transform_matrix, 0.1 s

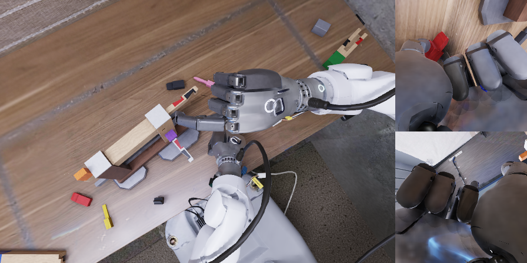R 492 -49 355, 50 73 -46, -18 -43 -89, 46, tips -25 -136 238, -22 -187 238, -4 -138 138, 19 -142 130, 32 -145 124. L 432 -132 12, 12 14 -98, 87 -50 4, 17, tips -45 153 226, -44 177 227, -18 138 131, 4 142 127, 22 145 123. Camera 386 2 768, 18 -11 -98, -54 -84 0
right matrix: 0.846 -0.184 0.500 0.492 -0.527 -0.427 0.734 -0.049 0.078 -0.885 -0.459 0.355; gripper: 0.046; thumb: -0.025 -0.136 0.238; index: -0.022 -0.187 0.238; middle: -0.004 -0.138 0.138; ring: 0.019 -0.142 0.130; little: 0.032 -0.145 0.124
left matrix: 0.482 0.867 0.123 0.432 0.857 -0.496 0.138 -0.132 0.181 0.039 -0.983 0.012; gripper: 0.017; thumb: -0.045 0.153 0.226; index: -0.044 0.177 0.227; middle: -0.018 0.138 0.131; ring: 0.004 0.142 0.127; little: 0.022 0.145 0.123

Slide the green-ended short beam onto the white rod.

right matrix: 0.794 -0.348 0.499 0.512 -0.607 -0.399 0.687 -0.086 -0.040 -0.849 -0.527 0.327; gripper: 0.052; thumb: -0.026 -0.135 0.239; index: -0.023 -0.189 0.238
left matrix: 0.483 0.867 0.122 0.432 0.857 -0.496 0.138 -0.132 0.180 0.038 -0.983 0.012; gripper: 0.040; thumb: -0.050 0.144 0.230; index: -0.048 0.188 0.230
